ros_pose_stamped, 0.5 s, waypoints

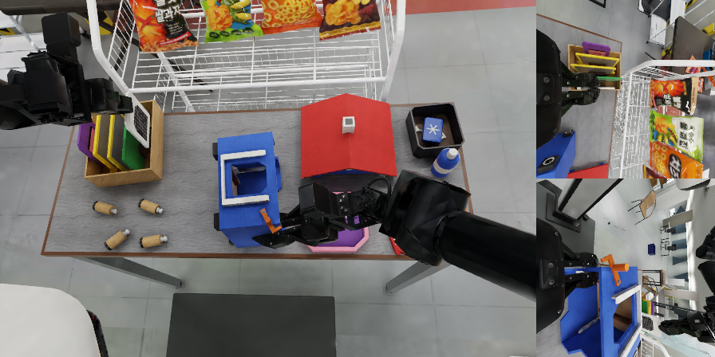R 316 -80 84, -6 88 -47, 100 7 -1, 6. L 574 189 187, 43 3 -90, 8 -100 1, 5. Camera 135 -192 839, 37 11 -92, 0 -99 -12
right_pose: {position: {x: 0.3160, y: -0.0805, z: 0.0841}, orientation: {x: -0.586, y: -0.626, z: -0.349, w: 0.378}}
right_gripper: {position: 0.0061}
left_pose: {position: {x: 0.5744, y: 0.1889, z: 0.1871}, orientation: {x: -0.974, y: -0.037, z: -0.222, w: 0.005}}
left_gripper: {position: 0.0049}

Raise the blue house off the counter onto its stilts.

right_pose: {position: {x: 0.3160, y: -0.0805, z: 0.0841}, orientation: {x: -0.586, y: -0.626, z: -0.348, w: 0.378}}
right_gripper: {position: 0.0000}
left_pose: {position: {x: 0.5739, y: 0.1903, z: 0.1728}, orientation: {x: -0.975, y: -0.038, z: -0.221, w: 0.007}}
left_gripper: {position: 0.0000}
